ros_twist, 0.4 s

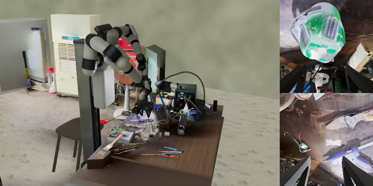R 313 -73 84, 5 18 -98, -98 22 -1, 48. L 236 210 136, 25 4 -97, -17 99 0, 59. Camera 830 -1591 823, -32 88 -34, 94 34 0

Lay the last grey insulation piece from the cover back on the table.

right_twist: {linear: {x: 0.000, y: 0.000, z: 0.000}, angular: {x: 0.00, y: 0.00, z: 0.00}}
right_gripper: {position: 0.049}
left_twist: {linear: {x: -0.005, y: -0.017, z: -0.014}, angular: {x: 0.00, y: -0.02, z: -0.36}}
left_gripper: {position: 0.060}
